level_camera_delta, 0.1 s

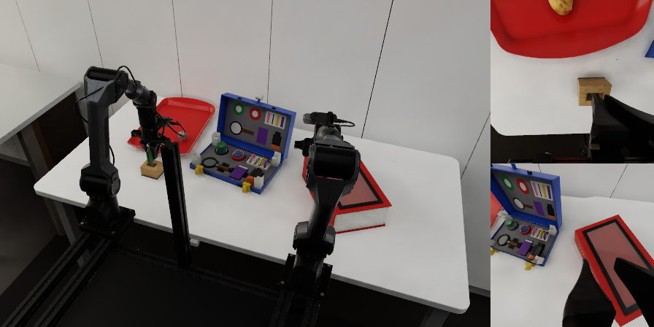R 226 779 1003, 10 77 64, 99 1 -16, 42. L -320 915 1162, -3 100 -6, 93 0 -36, 14. Camera 991, 0 63 77, 100 -1 0

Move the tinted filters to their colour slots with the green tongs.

R500500500500500500500 L500504499500500499494
